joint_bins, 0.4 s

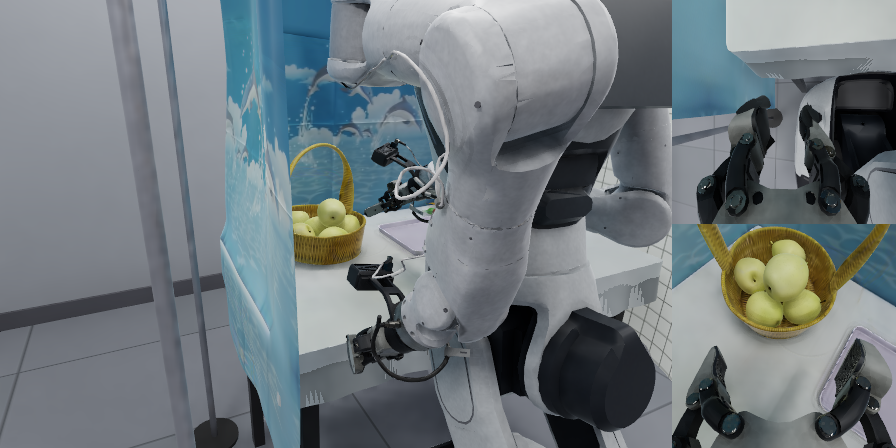R joints -95 -80 54 -119 -98 2 42, 372 23 154, 75 45 -48, 56 -82 11, 120. L joints 167 -82 -75 -115 93 28 12, 1 248 35, 66 20 -72, 4 -97 -23, 29. Camera -563 546 507, 85 -38 -35, -41 -91 0

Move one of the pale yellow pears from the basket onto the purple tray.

128 128 128 128 128 128 128 255 130 152 128 111 110 124 144 48
